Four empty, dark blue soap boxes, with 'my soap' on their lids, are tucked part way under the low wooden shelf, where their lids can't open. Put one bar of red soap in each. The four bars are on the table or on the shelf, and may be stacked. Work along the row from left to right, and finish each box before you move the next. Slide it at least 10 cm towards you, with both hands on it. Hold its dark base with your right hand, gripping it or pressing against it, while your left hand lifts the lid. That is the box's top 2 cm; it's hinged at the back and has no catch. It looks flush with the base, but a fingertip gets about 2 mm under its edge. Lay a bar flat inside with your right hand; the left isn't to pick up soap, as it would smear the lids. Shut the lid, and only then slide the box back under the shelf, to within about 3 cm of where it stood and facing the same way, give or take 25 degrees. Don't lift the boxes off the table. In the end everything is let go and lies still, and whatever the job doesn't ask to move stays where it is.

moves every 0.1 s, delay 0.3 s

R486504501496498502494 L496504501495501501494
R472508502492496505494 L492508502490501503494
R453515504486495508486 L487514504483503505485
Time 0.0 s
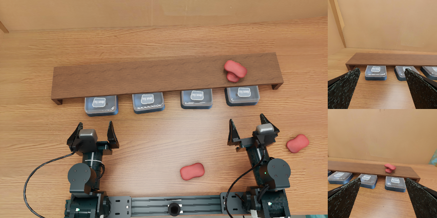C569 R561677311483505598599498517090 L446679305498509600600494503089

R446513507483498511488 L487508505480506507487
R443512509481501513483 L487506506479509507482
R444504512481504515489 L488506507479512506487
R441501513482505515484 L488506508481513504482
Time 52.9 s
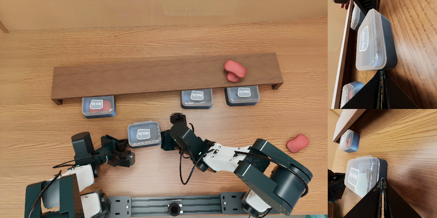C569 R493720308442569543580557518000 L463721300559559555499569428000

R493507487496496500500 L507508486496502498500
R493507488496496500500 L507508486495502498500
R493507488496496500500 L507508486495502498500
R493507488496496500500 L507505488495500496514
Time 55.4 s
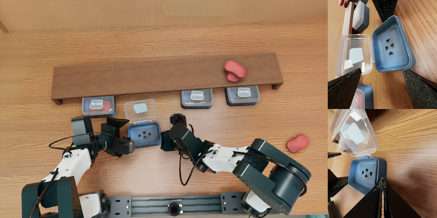C569 R493721308442569544581557517000 L464714307560565546495561421084

R499504494496493499500 L499504500497497502500
R505501499496490497500 L492503504497493503500
R513497500496490497500 L482499502497493503500
R519492501498492499500 L473495500498494503500
R519464506501496500500 L465485506499496504500
R517437510 L463474514503500503500
R512415518506499501500 L470473521497501501500
R506403529510499503500 L479479521489502498500
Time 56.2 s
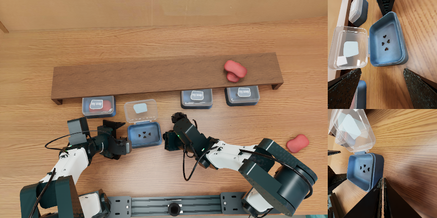C569 R497721306441574534581556519000 L459715304558569543502552414084

R524421540513494496513 L487486520482501496500
R541440548514490488513 L489489520480499496500
R554461554516485481523 L490492520479498497500
R557472556518480478515 L492494518477498497500
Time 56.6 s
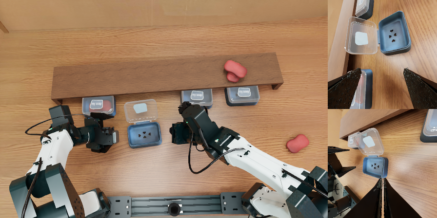C569 R503699308443576531582554520002 L451708308560573534504539408084

R561482557516476477521 L492496517475497497500
R563484556514474476515 L494497517474497497500
R563483556512471478521 L496497517474497497495
R564482556511470479514 L496497516474498497495
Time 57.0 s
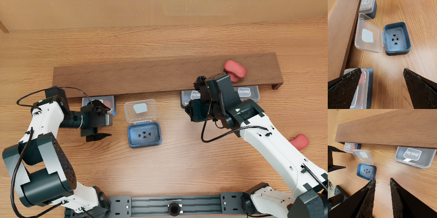C569 R520688323453583532587537531030 L448704314566574515509512401084

R565484556510469482520 L497499514478498498500
R566485555509469483514 L497501512482499499500
R566490554507470486521 L498502506489500501500
R566494554506470487514 L499503503495501502500
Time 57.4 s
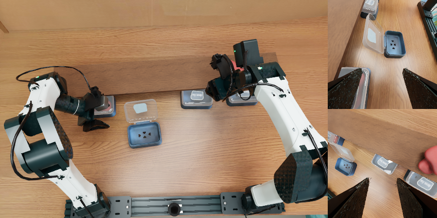C569 R541685340464590526583518552058 L447701319572569494512480403081

R553510542506477491507 L500503500498502503500
R540523530506484494500 L500503500498502503500
R522518513503490496500 L500503499498502503500
R514506509503494498500 L500503499498502503500
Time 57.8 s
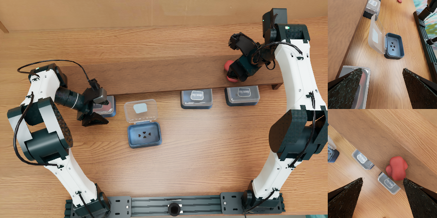C569 R561683357469593519569508572082 L446700322574566488513469406081

R510498506504497498500 L500503499499502502500
R510496506503499499500 L500502499
R510497504
R510497503
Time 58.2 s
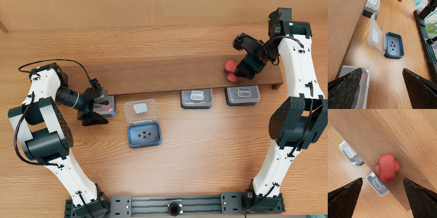C569 R567689361470594517560505580082 L447701322573567487512469406081

R508499501
R504501500
R502502499
R501501500
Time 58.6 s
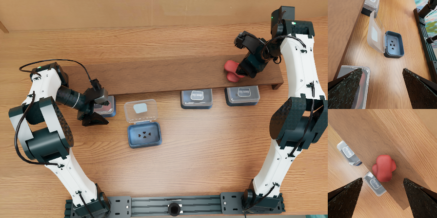C569 R568688362470593519560502580082 L446701322572568486512468406081

hold
hold
hold
hold
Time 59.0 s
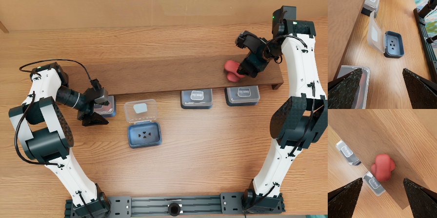C569 R569688363470593520560502580082 L446701322572568486512468406081

R498508499
R495517499500499500500
R491529500
R487534500
R486532501
R485531500
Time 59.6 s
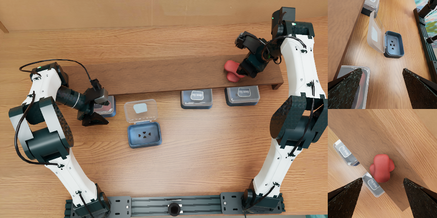C569 R569691363470593520560502580082 L446701322572568486512468406081

R486527499497499500495
R488523498497500500495
R490516496497500500492
R491512495497500500492
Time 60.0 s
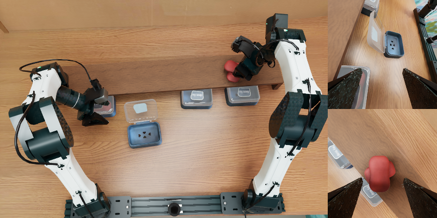C569 R568698366470593521559500581081 L446701322572568486512468406081

R492510495497500500492
R492511495497500500492
R492511495497500500492
R494508496498500499492
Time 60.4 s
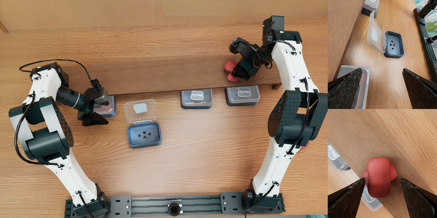C569 R567701366470593521559501581070 L446701322572568486512468406081

R497505498499500499492
R500502499499500499492
R500501499499500500492
R500501499499500500492
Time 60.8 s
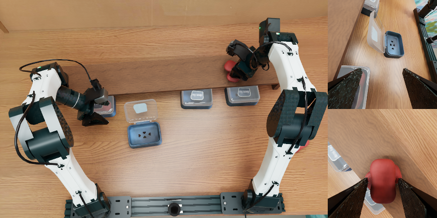C569 R565703365470593519559502581058 L446701322572568486512468406081

R500501499499500500492
R500501499499500500492
R500501499499500500495
R500500499500500500506
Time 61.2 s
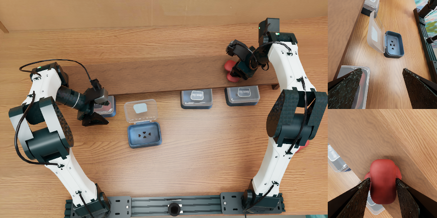C569 R565703365470594519559502581050 L446701322572568486512468406081

R500489500
R500478499
R500464502
R500450510505500500500
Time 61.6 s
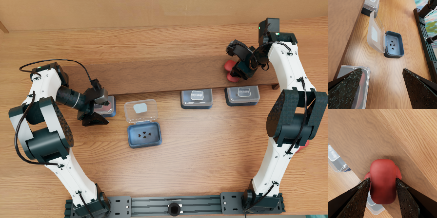C569 R565703365470594519559502581050 L446701322572568486512468406081

R500457513507500500500
R500471511507500500500
R500485507505500500500
R500489505504500500500
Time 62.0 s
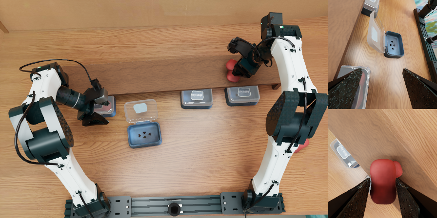C569 R565696363471594515559506580050 L447701322572568486512468406081

R499488505504499500500
R499488505504499500500
R499488506504499500500
R500492503503500500500
R500495502
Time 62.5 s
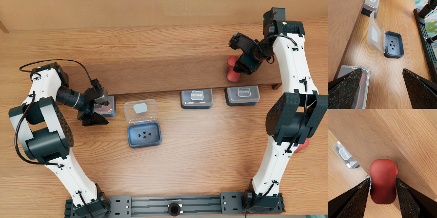C569 R565693364471594516560504580050 L447701322572568486512468406081

R499497499
R499497499
R499497499
R500497499
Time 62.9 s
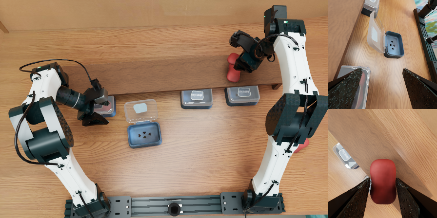C569 R565691365471594518559503580050 L447701322572568486512468406081

R500497499
R500497499
R500497499
R500497499
R500497499
R500497499
R500498499
R500498499
R500498499
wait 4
R487501491500497501500
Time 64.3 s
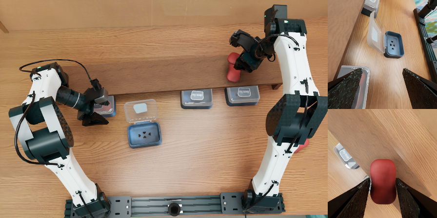C569 R565690365471594519559502580050 L447701322572568486512468406081

R475501483500494501500
R455499473501489500500
R441497467502486500500
R435498462501484501500
R435500462501485501500
R437502462501485501500
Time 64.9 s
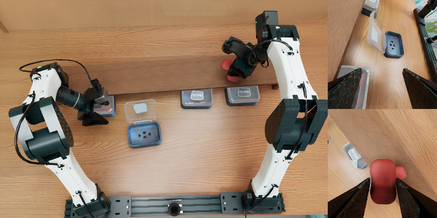C569 R556691357470594515553504585050 L447701322572568486512468406081

R437503462500485500500
R437503462500484500500
R438503463500484500500
R439503462500485500500
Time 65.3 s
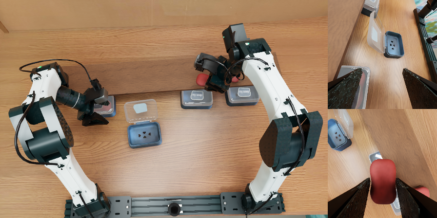C569 R534690342467594509535503594050 L447701322572568486512468406081

R438503462501485500500
R438503462501485500500
R438504463501485499500
R440510465501486499500
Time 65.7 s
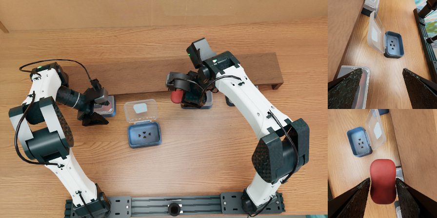C569 R512690328465594501513504599050 L447701322572568486512468406081

R438516470502487499500
R449540481501491499500
R461563489501496498500
R481571494499500496500
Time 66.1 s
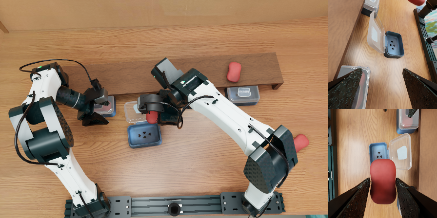C569 R492690311465593494492503600050 L447701322572568486512468406081

R495571494496502493500
R500549498497502494500
R500530501499502495500
R500519502500501496500
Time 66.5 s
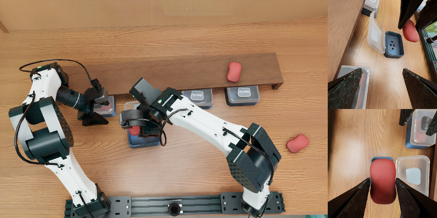C569 R478703306462592494485500599050 L447701322572568486512468406081

R499517503500501497500
R500517503499501497500
R500517503499501497500
R501515502499501497500
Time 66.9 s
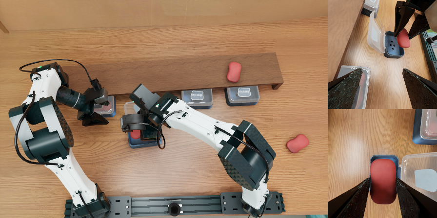C569 R479709305464593493486502599050 L447701322572568486512468406081

R500509502
R500503501
hold
hold
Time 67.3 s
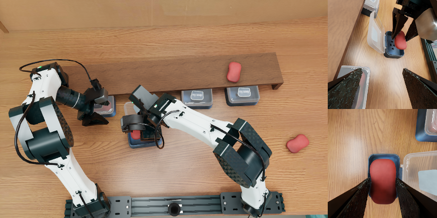C569 R479712306466594493486503599050 L447701322572568486512468406081

hold
R503509500500501500500
R506517501500503500500
R507523499499503499500
R507523499499502498500
R505521500
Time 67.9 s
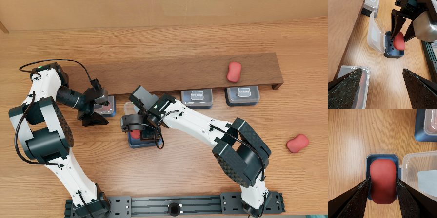C569 R478714306465593494487501599050 L447701322572568486512468406081

R504518500
R503511501
R503505500
R503504500
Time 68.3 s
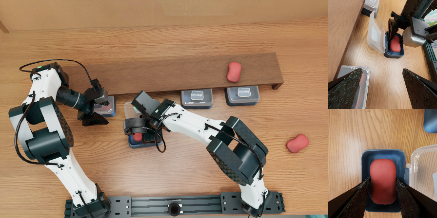C569 R479721306465594494488502599050 L447701322572568486512468406081

R504504500
R503504500
R503504500
R503504500
R503504500
R502502500499500499514
R501500500499500499507
R499491502
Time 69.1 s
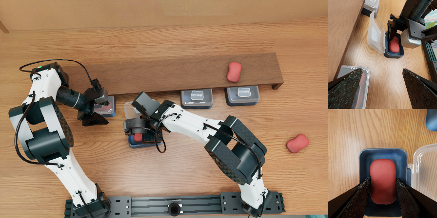C569 R479722306465594494489502599050 L447701322572568486512468406081

R497483503
R506464505500503500500
R513447509502506503500
R520447508504522507495
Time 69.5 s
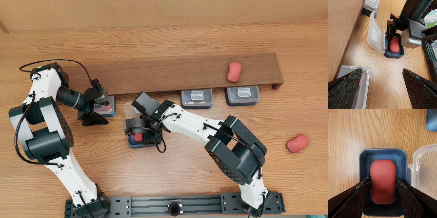C569 R480722305466594494489503599056 L447701322572568486512468406081

R522450510507537511495
R525468503504548512492
R527484500499554511492
R527491499496556512492 L508503502
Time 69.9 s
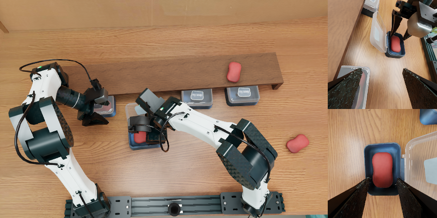C569 R485714305466594497499503600053 L447701322572568486512468406080

R526490500496557515492 L516506503
R523487499496556520492 L529511504500499500500
R522487498496555523492 L537512504
R521495499495555525492 L542510504498496499500
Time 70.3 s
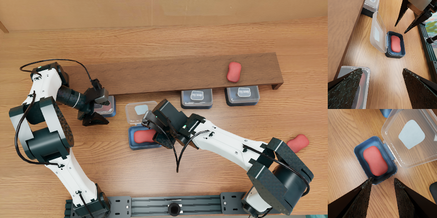C569 R493712305459589518547504588041 L448702322572568486511469406080

R520502500495554526492 L543507506498495499500
R512516501496540519492 L529489500502495500492
R505526504497526511492 L515473493506495500492
R501518505499515505492 L505464489514496501486
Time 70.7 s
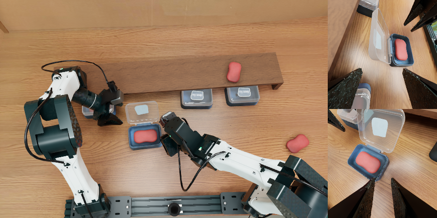C569 R498712303454580539582521552029 L460709324571568485510469405080

R503510502499508500492 L502464487519497502489
R500496503502505501492 L502477478523498502490
R498492504503503502494 L503488472526498503494
R498492504503502501495 L504501465527499503500
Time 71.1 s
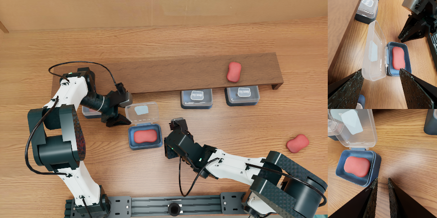C569 R500721303457577547590533528016 L466704320571570492513476404065

R498493503502501501495 L504508463527499503500
R498493503502501501495 L504514467525499503512
R498494503 L503517471523499503512
R498494502 L493505479513499501506
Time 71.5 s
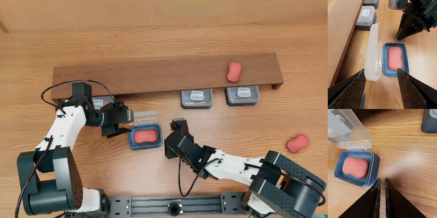C569 R500721303458577549591533526003 L467702311568572516513509401058

R497494502 L483493483505499500500
R497494502501499501506 L478489491497489499491
R497495502 L479488497495480498491
R498496501 L483493501487467496480
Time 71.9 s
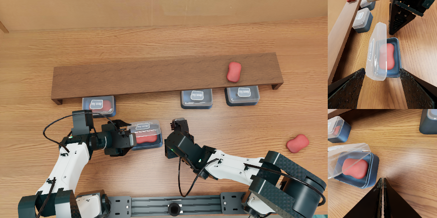C569 R501720304459576550591532525000 L467707300566569530514528405068

R498497501 L486503497477456494484
R498498501 L487511496472449490478
R498498501 L486512498472444487485
R498499501 L487513497474442483479
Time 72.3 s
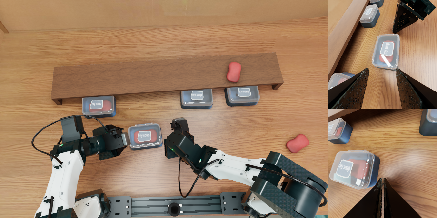C569 R500719304458576550591533526000 L463703298561569538533521408049

R498499501 L487513497476440481485
L487514498479440479476
L486516499482439478483
L490524500486450482500
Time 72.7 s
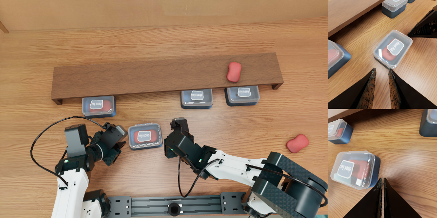C569 R500719304458575551591533526000 L461706297548573549575494434020

L492531502489461487500
L492525501492474493500
L490516499493482497500
L490505502498488500500
